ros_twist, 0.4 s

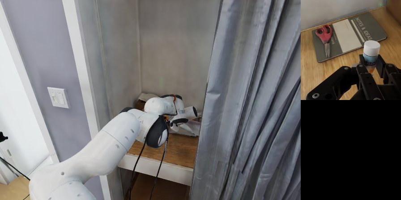R 748 195 92, -9 80 -59, 99 1 -14, 22. Camera -75 -333 782, 74 51 -44, 57 -82 -1

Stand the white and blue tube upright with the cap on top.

twist: {linear: {x: 0.004, y: 0.005, z: -0.039}, angular: {x: 0.51, y: -0.18, z: -0.05}}
gripper: {position: 0.000}
